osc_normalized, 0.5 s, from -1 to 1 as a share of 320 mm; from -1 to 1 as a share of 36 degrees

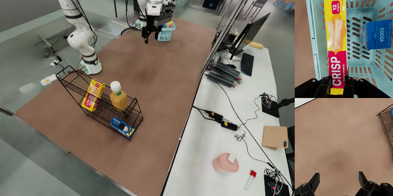R 551 -434 441, 2 1 -100, -37 -93 -2, 83. L 326 546 215, 5 12 -99, -82 -57 -11, 26. Camera 851 -1140 871, -21 53 -82, 89 46 7

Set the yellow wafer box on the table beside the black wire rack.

[-0.062, 0.297, -0.058, 0.102, 0.090, -0.407, -0.76, 0.081, -0.303, 0.161, -0.009, 0.025, -0.128, 0.99]
